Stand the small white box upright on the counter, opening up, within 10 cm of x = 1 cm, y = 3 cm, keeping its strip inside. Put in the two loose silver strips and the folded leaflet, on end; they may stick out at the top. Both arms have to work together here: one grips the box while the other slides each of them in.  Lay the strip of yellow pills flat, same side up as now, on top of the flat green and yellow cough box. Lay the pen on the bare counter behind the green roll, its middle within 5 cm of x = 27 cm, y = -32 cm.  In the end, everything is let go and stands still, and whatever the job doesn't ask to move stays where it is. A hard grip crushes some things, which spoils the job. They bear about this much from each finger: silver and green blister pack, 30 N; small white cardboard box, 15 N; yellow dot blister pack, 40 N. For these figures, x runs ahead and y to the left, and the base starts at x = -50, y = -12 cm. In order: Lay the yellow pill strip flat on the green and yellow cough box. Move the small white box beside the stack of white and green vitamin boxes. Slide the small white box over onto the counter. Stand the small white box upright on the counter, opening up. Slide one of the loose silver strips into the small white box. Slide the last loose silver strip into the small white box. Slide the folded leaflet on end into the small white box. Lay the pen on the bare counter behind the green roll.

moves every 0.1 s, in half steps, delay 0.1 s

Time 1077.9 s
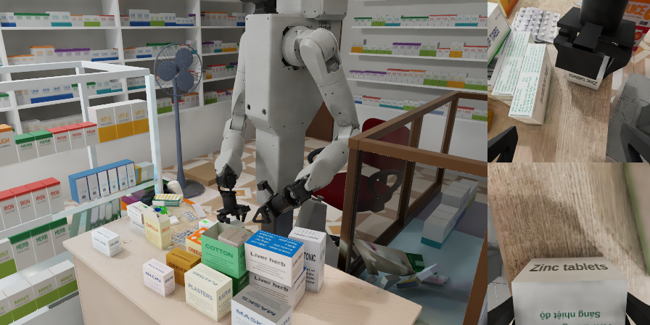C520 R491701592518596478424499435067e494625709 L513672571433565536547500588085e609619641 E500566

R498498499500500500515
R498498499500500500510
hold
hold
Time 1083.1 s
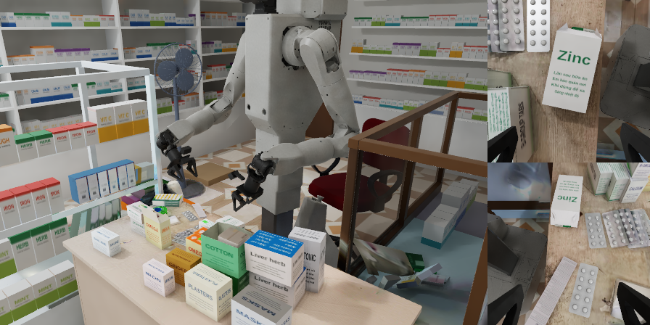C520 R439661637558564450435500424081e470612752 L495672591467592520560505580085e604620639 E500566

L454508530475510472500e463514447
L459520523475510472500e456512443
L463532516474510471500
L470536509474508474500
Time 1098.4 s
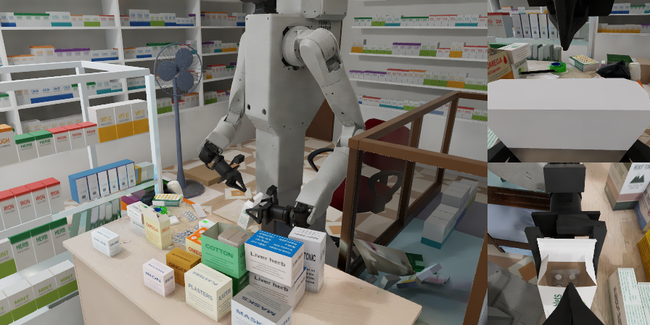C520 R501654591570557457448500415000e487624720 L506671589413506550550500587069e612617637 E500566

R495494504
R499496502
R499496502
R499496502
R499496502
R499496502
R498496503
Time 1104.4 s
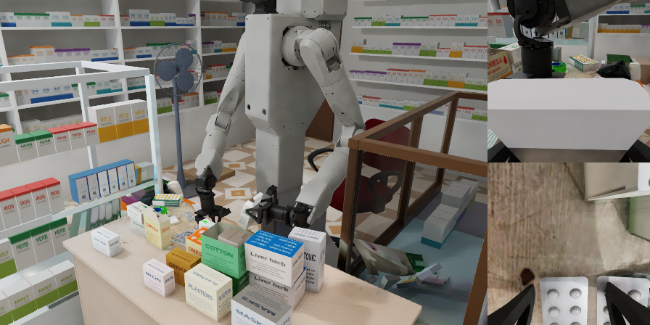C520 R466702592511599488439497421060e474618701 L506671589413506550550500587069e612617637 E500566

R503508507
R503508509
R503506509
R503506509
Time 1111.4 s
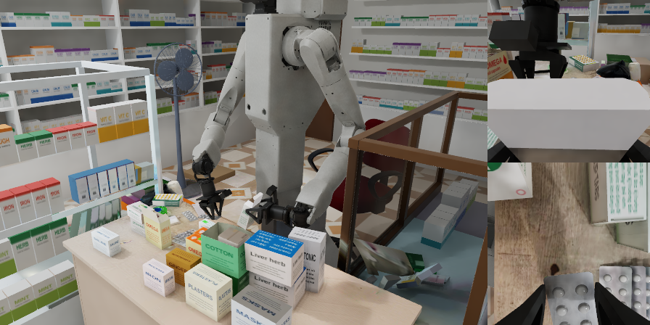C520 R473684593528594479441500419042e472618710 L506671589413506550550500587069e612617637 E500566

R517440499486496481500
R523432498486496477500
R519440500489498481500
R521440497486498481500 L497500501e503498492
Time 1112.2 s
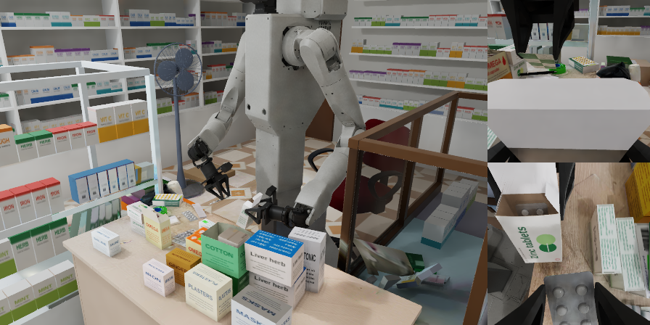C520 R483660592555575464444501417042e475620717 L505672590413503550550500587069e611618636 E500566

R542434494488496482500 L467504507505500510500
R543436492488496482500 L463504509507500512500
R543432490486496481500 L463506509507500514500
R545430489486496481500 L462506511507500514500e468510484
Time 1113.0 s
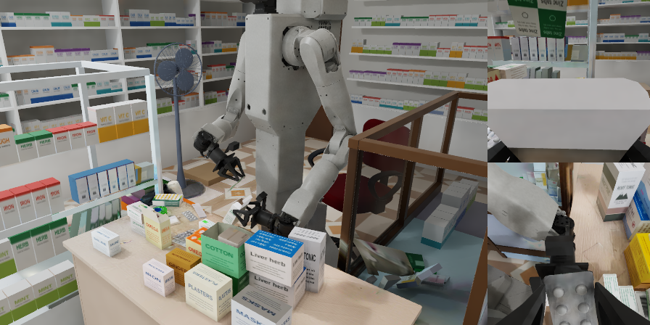C520 R501638588573552456448501415042e485623717 L493675594415484550551500586069e600622633 E500566

R537486484490498486500 L492496497
R530494484490498489500 L497496501e508496488
R519498489495498492500 Le512496486
R509504494
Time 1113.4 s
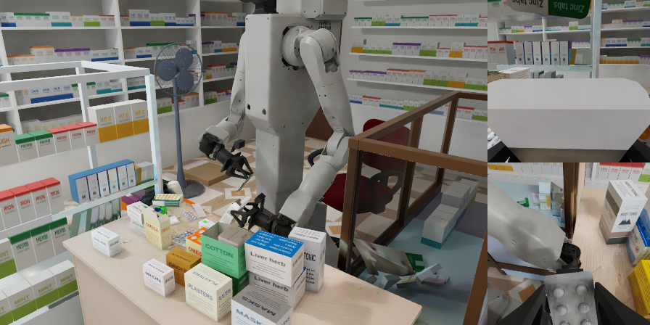C520 R507637586577544454449500414042e489624715 L491675595415483549550500587069e598623632 E500566

R502508497497500498500 L504498493
R498510499 L503498495
R500510500 L502498497
R500510500
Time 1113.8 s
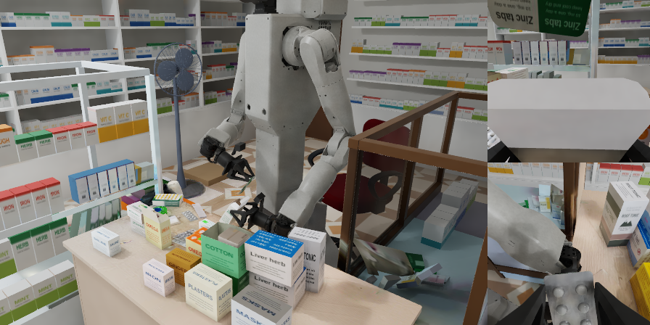C520 R507640585578542454449500414042e491624715 L491675595415483550551500586069e599622631 E500566

R499508497499500497500
R499504497
hold
R498494499
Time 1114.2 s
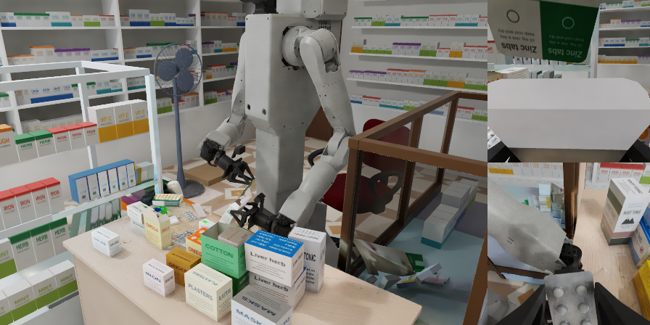C520 R508642585578542454449501414041e491624715 L491675595415483550550500586069e599622631 E500566

R498492499
R498492499
R498494499
R498496499
R498496499
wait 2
R491510503506510494500
R484524506512520489500
R480538513514518490500
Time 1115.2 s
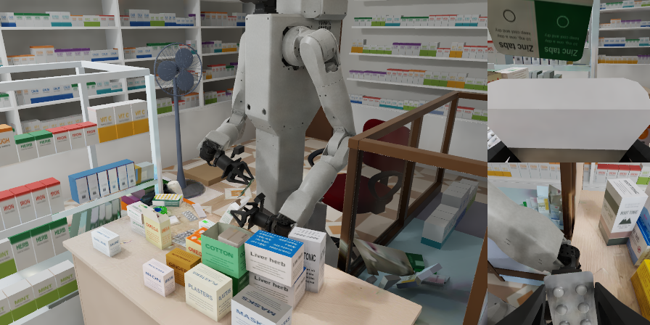C520 R506642585577540451446502416041e492625715 L491675595415483550550500586069e599622631 E500566

R485546519509510494500
R479548517506504499500
R475550520
R472550520
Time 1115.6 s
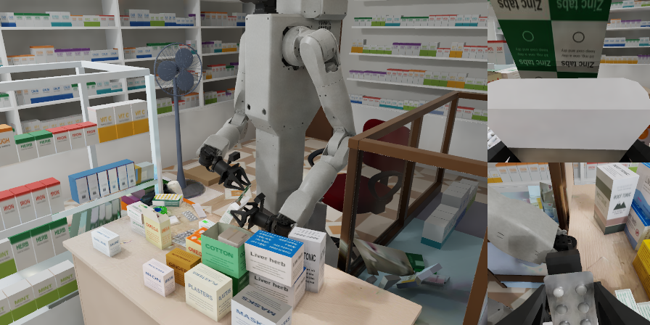C520 R503650587576539448441509420041e495625718 L491675595415483550550500586069e599622631 E500566

R475544517
R483528511
R487522508
R488520507
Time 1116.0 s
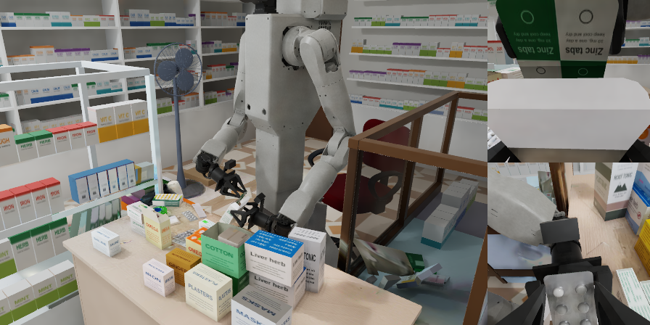C520 R499658590576540448440510420041e494625719 L491675595415483550550500586069e599622631 E500566

R486520507
R488516507
R496510502
R502508497
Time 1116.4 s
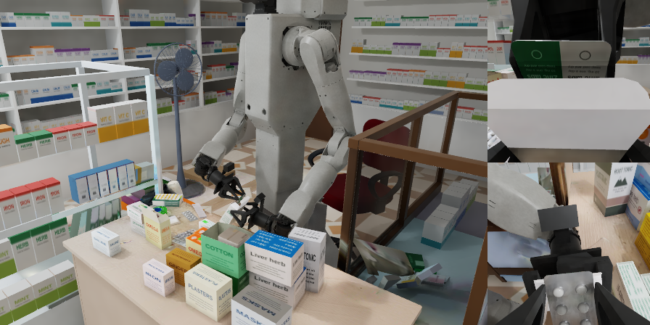C520 R498661591576540448440510420041e493625719 L491675595415483550550500586069e599622631 E500566

R502506497
R505506496
R510502492
R511500490
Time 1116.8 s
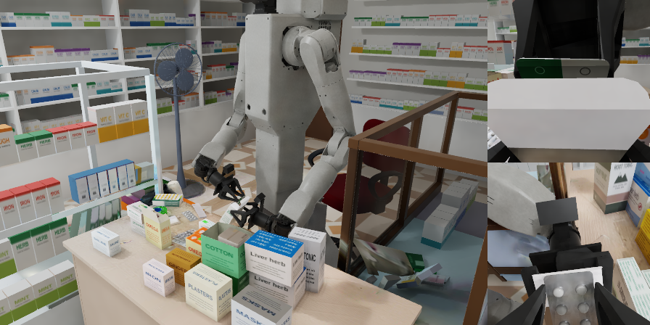C520 R497663591575540448440510421041e493625719 L491675595415483550550500586069e599622631 E500566

R509500494
R504502498
hold
hold
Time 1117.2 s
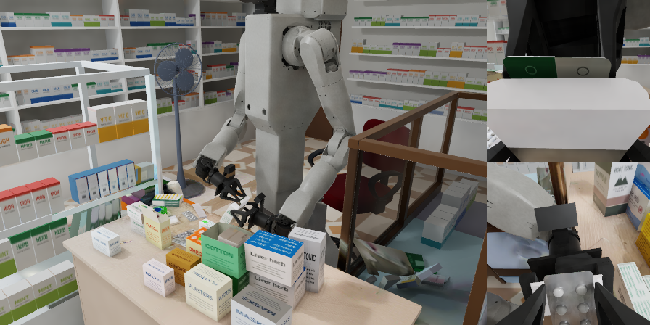C520 R499663589576540448440510421041e494625719 L491675595415483550550500586069e599622631 E500566

hold
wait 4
R502498501500500500520
R502498501500500500520
R500498500500500500514
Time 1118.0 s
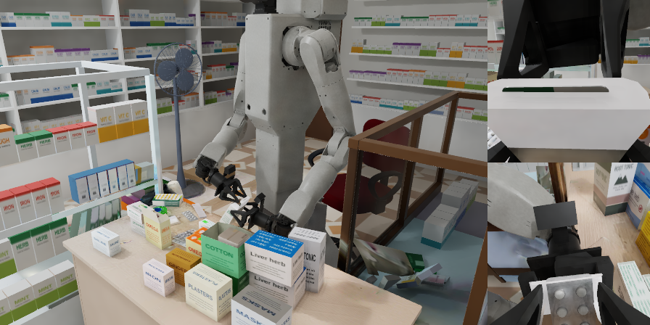C520 R499663589575540448440510421053e494625718 L491675595415483550550500586069e599622631 E500566

hold
hold
hold
hold
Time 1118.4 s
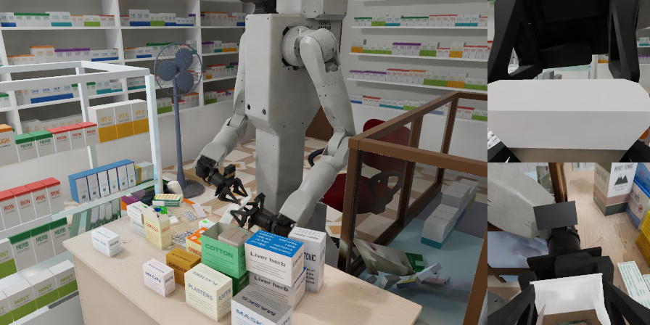C520 R499663589575540448440510421060e493625719 L491675595415483550550500586069e599622631 E500566

R476460515
R451424530
R436420539502502504500
R425446542508506510500
R438488541517506518500
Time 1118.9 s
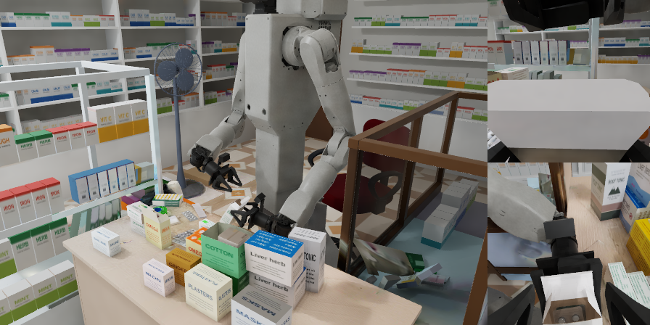C520 R491651594574542447439509421060e489624723 L491675595415483550550500586069e599622631 E500566

R444514538522506524500
R445530533526506526500
R444532530527508527500
R441534528526510529500
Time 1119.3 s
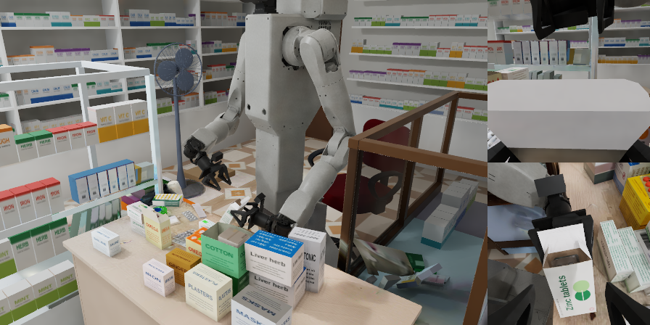C520 R480655601564561453434511426060e482622728 L491675595415483550550500586069e599622631 E500566

R443534529525508531500
R443534529526508529500
R443532529526510529500
R438530529526510529500
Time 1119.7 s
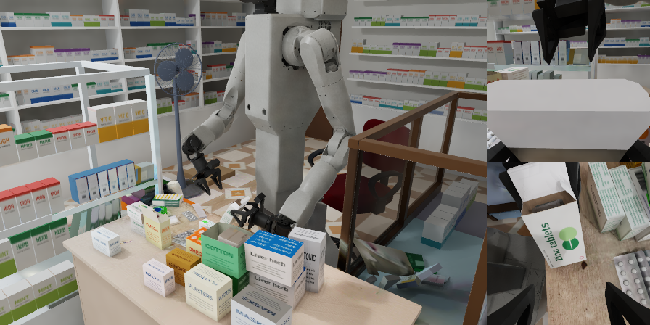C520 R468665607544582464427510433060e474619730 L491675595415483550550500586069e599622631 E500566

R440532530526508529500
R440532530526508529500
R440532530528510530500
R440534530528510530500
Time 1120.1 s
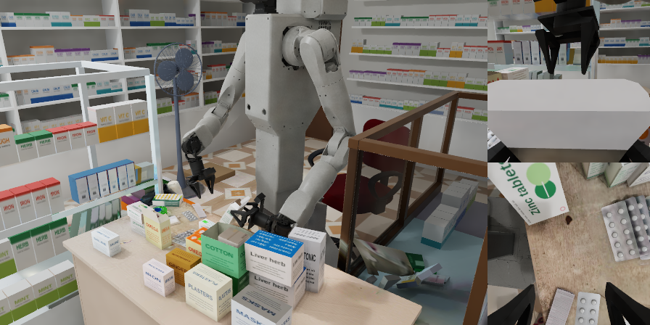C520 R457672613523595479421506439060e467616730 L491675595415483550550500586069e599622631 E500566

R441532528526510529500
R448532525522508524500e498498482
R456530519518506519500e511506483
R474528514513506513500
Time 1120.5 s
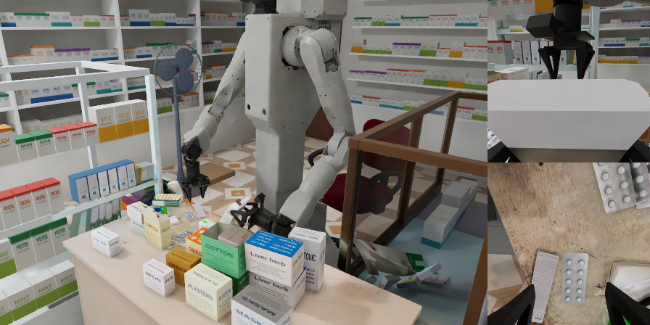C520 R446678618505600493418500443060e463614728 L491675595415483550550500586069e599622631 E500566

R500528507507504504500
R503524502
R500520500502502501500e534514489
R499518502e538516489
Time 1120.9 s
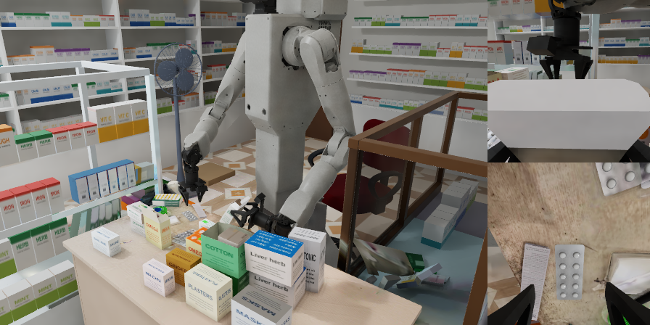C520 R443683620500600498417499444060e465616726 L491675595415483550550500586069e599622631 E500566

R512518503
R517518504502500497500
R507516504
R501516503502500501500e531512489
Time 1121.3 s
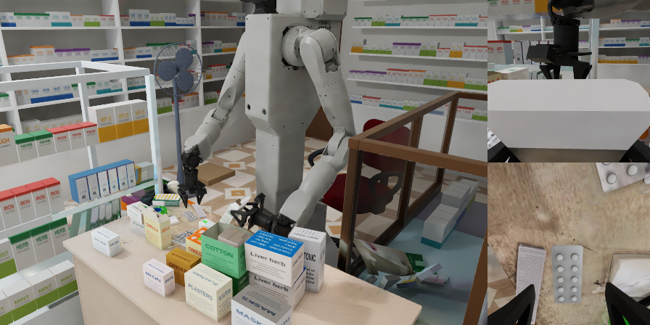C520 R443686620500600499416499445060e470618724 L491675595415483550550500586069e599622631 E500566

R503510499e537514488
R516506498
R519502500
R509500501
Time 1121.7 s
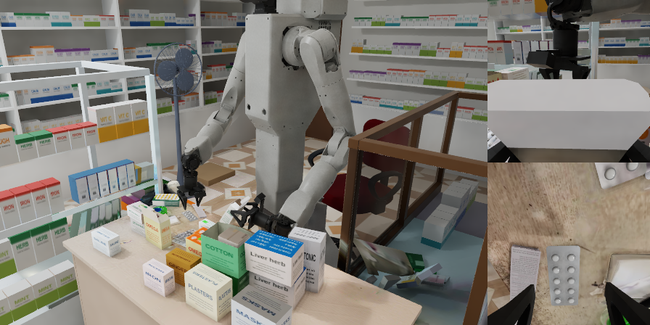C520 R442688620498600499417498445060e474619723 L491675595415483550550500586069e599622631 E500566

R506498502
R506498502
R503500502
R505500503
R503498502
R504498501
R504500501
R506498502
R503498502
R503498502
R505518503501502498495
R503534502501502498495
R504540505501500498491
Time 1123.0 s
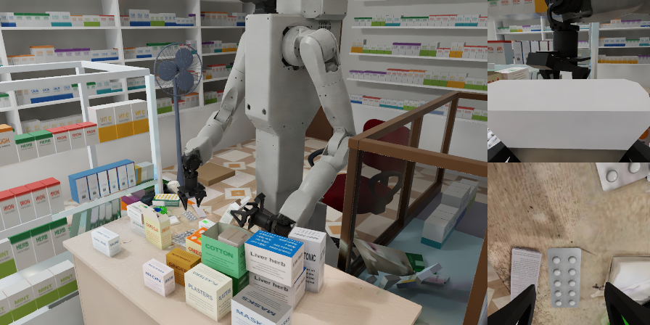C520 R442691620497600500416498445055e475620722 L491675595415483550550500586069e599622631 E500566

R512534503501500496494e535510487
R509522501e535510487
R510518499
R513516499
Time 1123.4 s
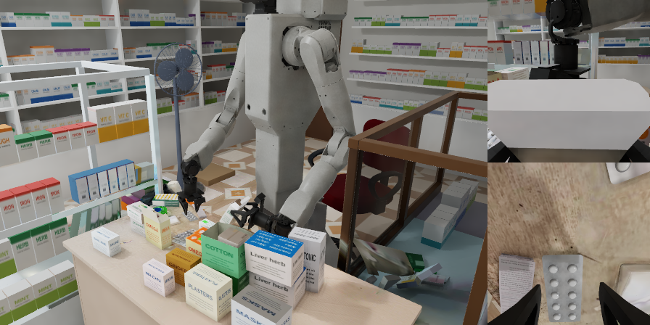C520 R442696620499600499416499445050e479621721 L491675595415483550550500586069e599622631 E500566

R506516502
R505516503
R505516503e525506490
R507514500e528506490
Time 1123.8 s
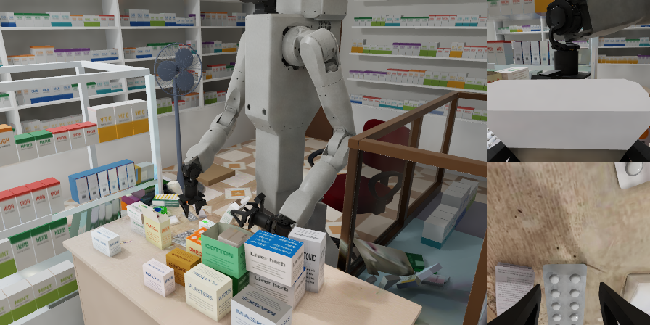C520 R442699621499600499417499445050e481622719 L491675595415483550550500586069e599622631 E500566

R513508499
R513502499
R506500502
R506500502
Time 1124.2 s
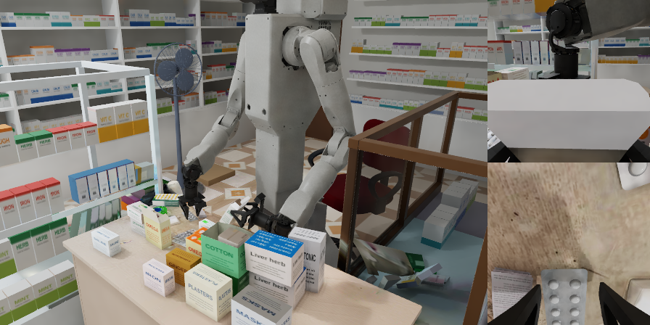C520 R442700620499600500416499445050e483623718 L491675595415483550550500586069e599622631 E500566

R504500501
R505500503
R505500503
R505498503
R506500502
R506500502
R506500502
R505500503
R505500503
R506502502
R507506500
R506508499
R504508498
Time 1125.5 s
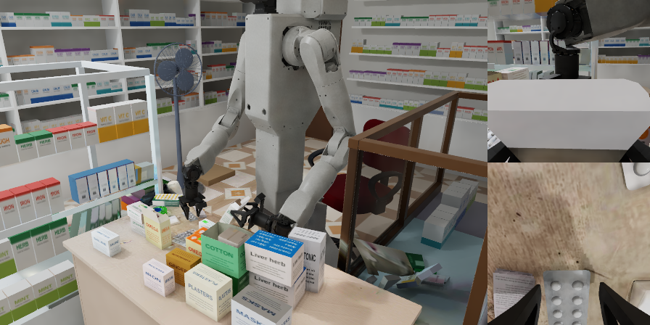C520 R442701621499600500416499445050e483623718 L491675595415483550550500586069e599622631 E500566

R504510498
R504510498e518502490
R504506498e517502492
R508502498
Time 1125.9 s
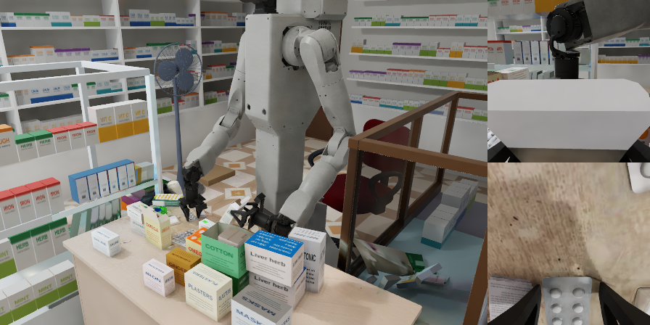C520 R443703621500600500416499445050e485623717 L491675595415483550550500586069e599622631 E500566

R506502499
R504502501
R504502501
hold
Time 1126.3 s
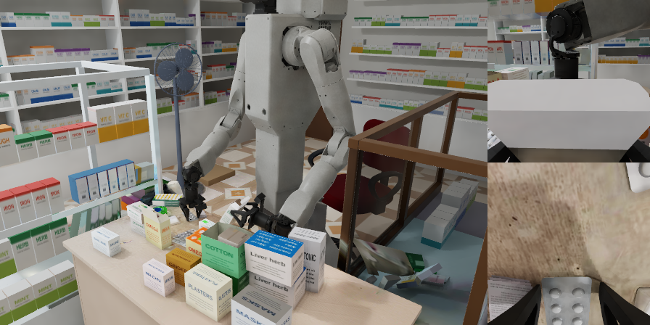C520 R443703621500600500416499445050e486623717 L491675595415483550550500586069e599622631 E500566

R503502499
R503502499
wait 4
R503500499500500500495
R503500499500500500495
R503500499500500500490
R499500497499500502490
R499500497499500502492
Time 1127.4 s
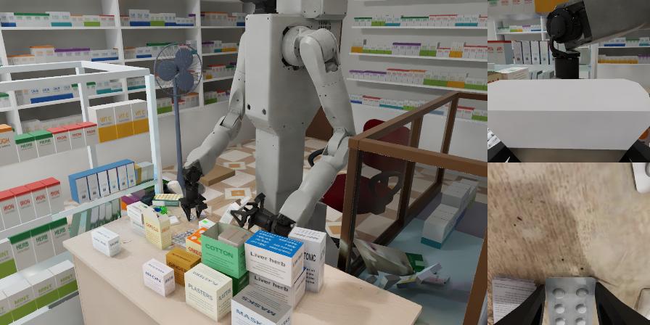C520 R444703621501600501416501445040e486623717 L491675595415483550550500586069e599622631 E500566

R498500496499500502495
R498500496499500502495
R498500496499500502495
R503468492496498499505
R508438491492496497500
R527412484484492487500
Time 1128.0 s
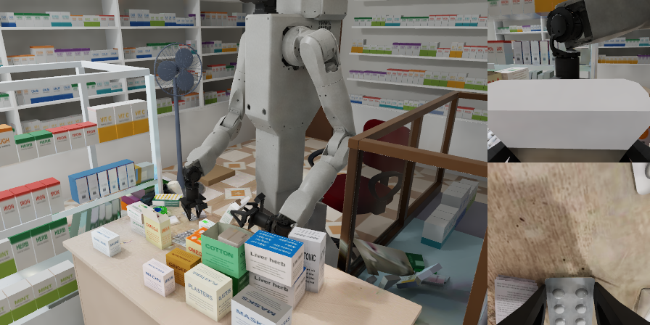C520 R445699620502600498417500444040e486623718 L491675595415483550550500586069e599622631 E500566

R534404481478490479500
R540406483476488475500
R544406483474486474500
R549404480474486474500
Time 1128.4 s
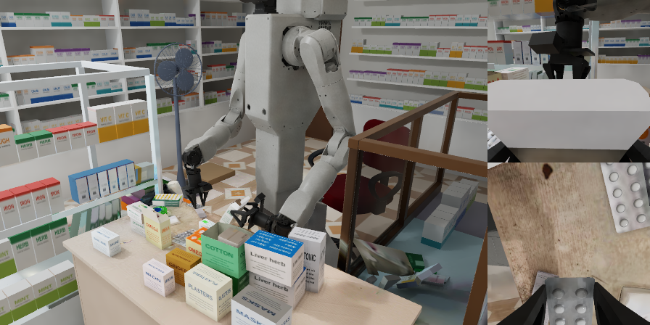C520 R454681615519597482423503437040e486623723 L491675595415483550550500586069e599622631 E500566

R550404478473486475500
R554406476473486475500e491494518
R557408475474486474500e486494515
R562416471478486479500
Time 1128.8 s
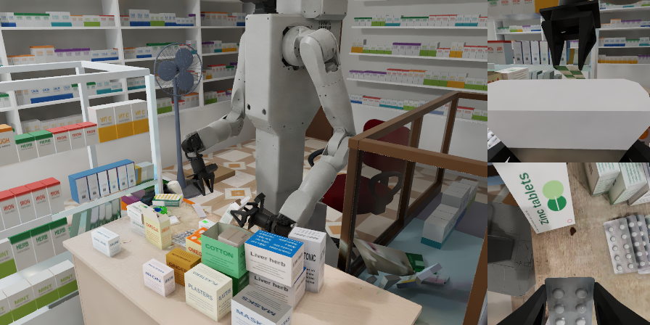C520 R466664610539586467430505429040e488624725 L491675595415483550550500586069e599622631 E500566

R567418460480488482500
R581420450480490482500
R592420443480490482500e506500476
R597424446482488481500e501500477
